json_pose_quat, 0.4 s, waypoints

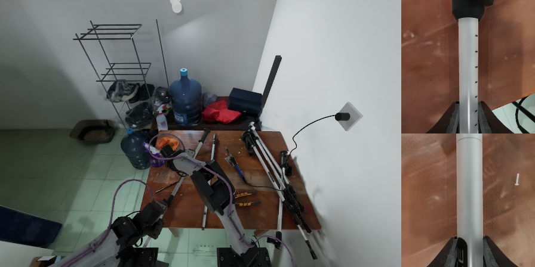R 406 15 38, 43 -22 -88, -41 -91 2, 18. L 132 138 29, 34 -14 -93, -41 -91 -1, 14. Camera -48 -64 839, 66 1 -75, 0 -100 -1
{"right": {"position": [0.406, 0.015, 0.038], "rotation": [0.063, 0.948, -0.201, 0.240], "gripper": 0.018}, "left": {"position": [0.132, 0.138, 0.029], "rotation": [0.033, 0.960, -0.208, 0.186], "gripper": 0.014}}

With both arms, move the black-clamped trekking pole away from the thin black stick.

{"right": {"position": [0.441, 0.006, 0.057], "rotation": [0.051, 0.950, -0.185, 0.245], "gripper": 0.000}, "left": {"position": [0.163, 0.119, 0.040], "rotation": [0.026, 0.963, -0.190, 0.187], "gripper": 0.000}}
